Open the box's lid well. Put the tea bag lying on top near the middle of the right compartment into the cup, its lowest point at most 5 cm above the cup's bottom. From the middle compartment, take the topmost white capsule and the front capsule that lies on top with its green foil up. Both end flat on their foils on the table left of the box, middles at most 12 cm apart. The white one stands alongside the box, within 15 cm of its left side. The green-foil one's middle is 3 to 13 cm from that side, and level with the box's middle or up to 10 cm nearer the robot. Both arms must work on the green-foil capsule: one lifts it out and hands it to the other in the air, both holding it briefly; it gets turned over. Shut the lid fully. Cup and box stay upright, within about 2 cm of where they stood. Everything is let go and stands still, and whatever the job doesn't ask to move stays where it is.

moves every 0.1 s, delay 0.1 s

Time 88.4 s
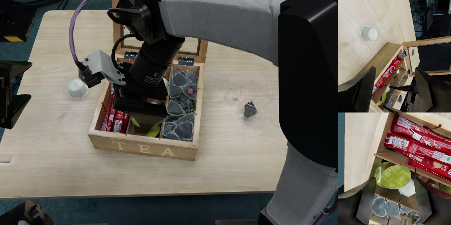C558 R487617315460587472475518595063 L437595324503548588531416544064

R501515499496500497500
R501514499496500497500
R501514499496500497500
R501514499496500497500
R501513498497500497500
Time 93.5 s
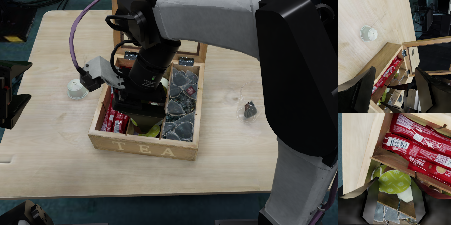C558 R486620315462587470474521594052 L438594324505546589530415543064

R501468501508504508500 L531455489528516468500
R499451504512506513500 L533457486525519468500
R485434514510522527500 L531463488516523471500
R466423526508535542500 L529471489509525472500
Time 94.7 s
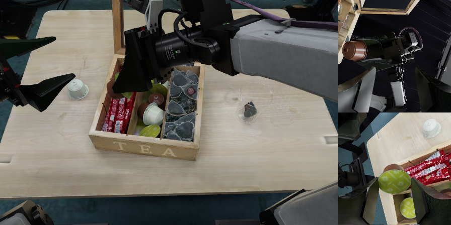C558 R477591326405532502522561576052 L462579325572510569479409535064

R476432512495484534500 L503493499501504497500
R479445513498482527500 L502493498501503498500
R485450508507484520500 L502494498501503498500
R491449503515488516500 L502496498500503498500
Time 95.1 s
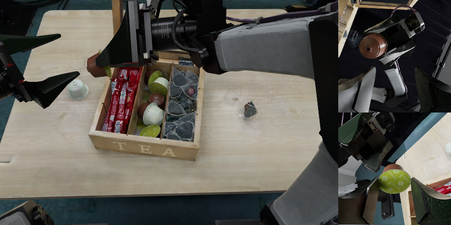C558 R471587332401510492504582558052 L462578325573509568478409535064

R496449496521491514500 L501496499
R497454496523492512500 L501497500
R498459497523493511500
R498461498522494510500
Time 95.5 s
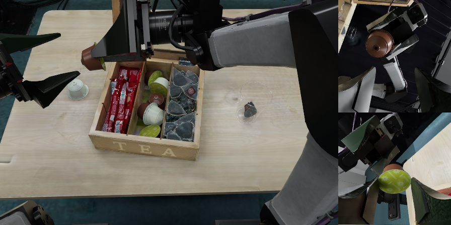C558 R470582332401506488498582558052 L462577325575507566478409535064

R498466498521496509500
R499474498517497507500
R500481498513499505500
R500484499511500504500
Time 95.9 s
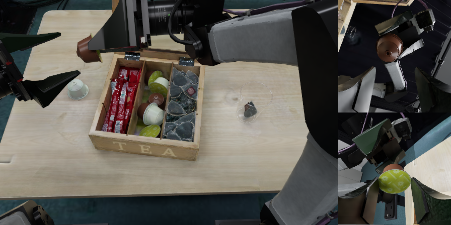C558 R470577331401502485491575565052 L462577325575507566478409536064

R500488500509500503500
R499493501506500502500
hold
R499502501
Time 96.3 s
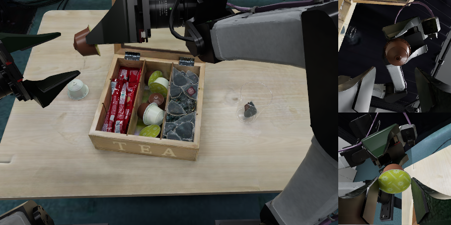C558 R470573331401500484488569572052 L462577325575507566478409536064

R499503500
R499504500
R499503500
R500503500
R500503500
R500503500
R500503500
R500503500
R500503500
R500503500
R500503500
R500503500 L505500505
R500503500 L510499509
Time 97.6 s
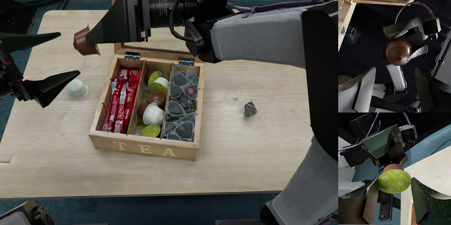C558 R470573331401500484488568572052 L463577325575507565478409536064

R500503500 L514500514
R500503500 L512501517500497500500
R500503500 L509504517499495500500
R500503500 L505505515499494500500
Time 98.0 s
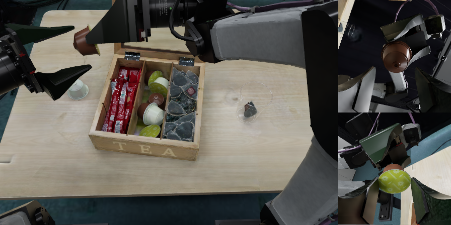C558 R470573331401500484488568572052 L469576328578507562480409535064

R500503500 L501506511499494500500
R500503500 L498507507498494500500
R500503500 L497508505498495500495
R500503500 L497508503498496500495
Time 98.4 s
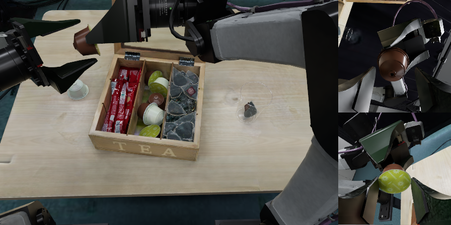C558 R470573331401500484488568572052 L469575330577507564479408534063

R500502500 L498508502498496500492
R500502500 L498508502498497500492
R500502500 L499508501498497500492
L499506500498498500492
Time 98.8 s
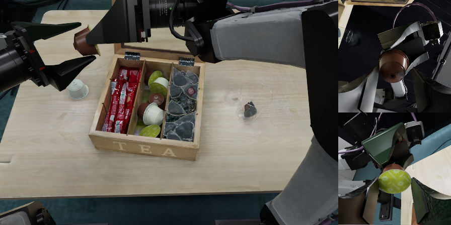C558 R470573331401500484489569572052 L469576331575507565479409535052

L500503500499499500492
L500501500500500500492
L500500499500500500492
L500500499500500500492
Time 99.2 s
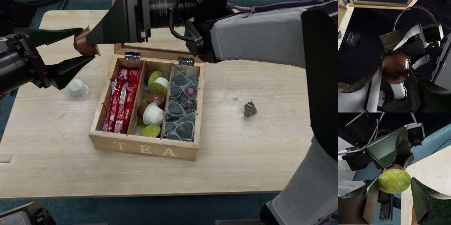C558 R470573331401500484489569571052 L469577331574508566478409535042

L500501499500500500492
L501501499500500500495
L501500499500501500495
L500500499500501500506
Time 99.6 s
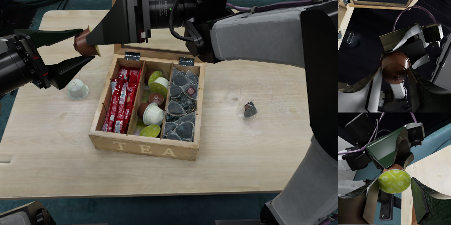C558 R470574331401500484489569571052 L469578331574508566478409536042

hold
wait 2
R500500500500501500516
R500500500500501500516
R500500500500501500512
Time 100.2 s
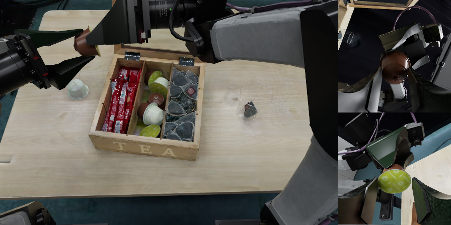C558 R470574331401500484489570571066 L469578331574508566478409535042

hold
hold
hold
R500498501
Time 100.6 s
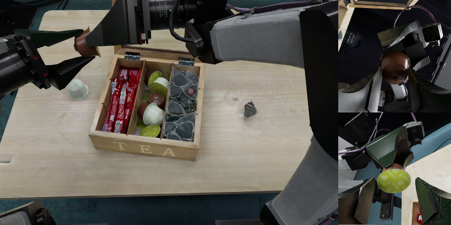C558 R470574331401500484489570571066 L469578331575508566478409535042

R500498501
R513498501 L489504496501500502500
R525498502 L478510492502499505500
R545499510503507500500 L468519497509488520500
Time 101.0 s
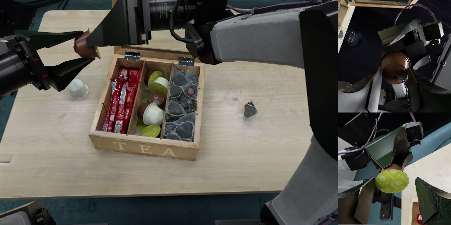C558 R472576332401501486491571570066 L466579330574509567479408535042

R560495516507512500500 L465525503515479535500
R568490517510516500500 L468529505520475550500
R569488517512518499500 L466532506521471561500
R568492517511518498495 L465540504515474564500
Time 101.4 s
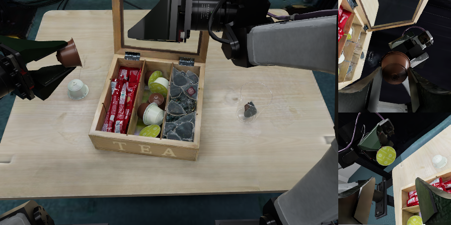C558 R493576340400502508507569573066 L458584330554518582512402514042

R567496517510519497495 L463544503509476565500
R566499518509519496493 L465546501502483564500
R566499517508518495500 L465548498496487563500
R562498522508516495494 L465551496489492561500
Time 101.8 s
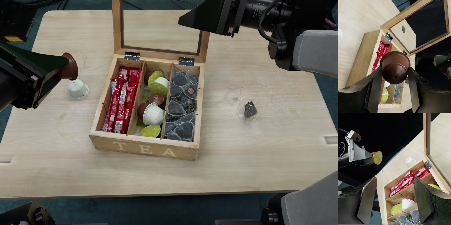C558 R516576349406503533528563573059 L452595330526534590564424509042

R557499525508514494500 L465553494484496559500
R544499536509508493500 L467557493477502556500
R534499549510503492500 L468559492472507553500
R522503562510499492500 L475559495468511546500
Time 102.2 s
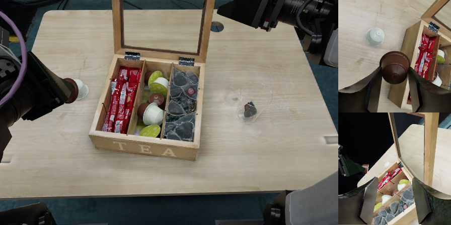C558 R531576360412506547542555572056 L448614327509561579594468513042

R516505566510496493500 L481553499469515540500
R504502547507497495500 L485543502474512528500
R494498526505498497500 L486535504479507519500
R484495509503499498500 L486522504487502512500
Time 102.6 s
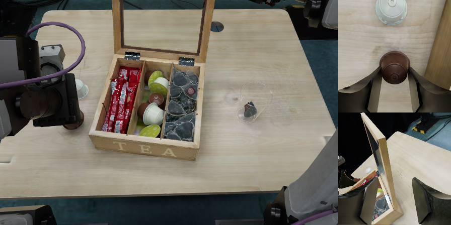C558 R535579376412507547544549575056 L446633324502586552600497502042

R478492507503499499500 L489512504492500509500
R475490508503499499500 L491506502496498507500
R473489509503499499500 L492506499497498506500
R475488507505499498495 L492506497497498506523
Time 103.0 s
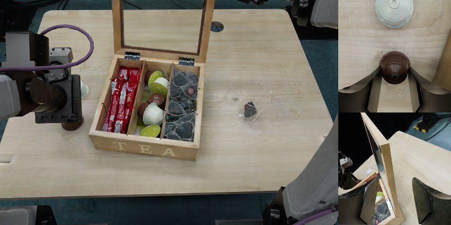C558 R528580377411508546543549576056 L446635326500588548600500500042

R479487505506499497495 L492506496498498506523
R488485497511499493490 L492501497500497505516
R494483489517499488490 L493494498502497505500
R496479477523499483490 L493482498508497505500
